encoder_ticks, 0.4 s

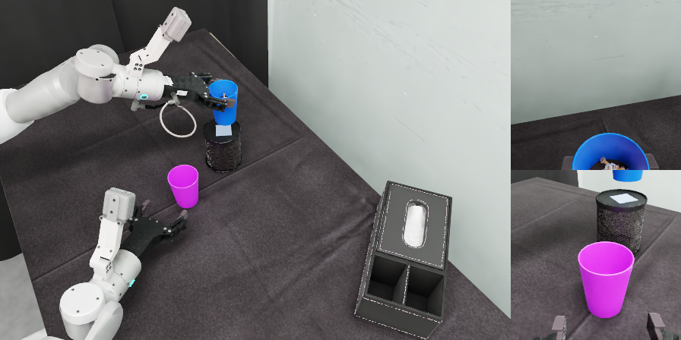R joints -2 26 -41 -103 18 7 -4, 413 37 67, 73 63 -25, 66 -75 0, 72. L joints -27 18 23 -98 -37 47 21, 615 153 199, 90 -12 -42, -14 -99 -1, 59. Camera 311 -484 773, 33 56 -76, 86 -51 0
2022,2347,1585,877,2248,2123,2006,72,1744,2258,2305,928,1631,2578,2289,59

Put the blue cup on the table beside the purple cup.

2022,2347,1585,877,2248,2123,2006,72,1826,2303,2268,832,1613,2585,2291,44
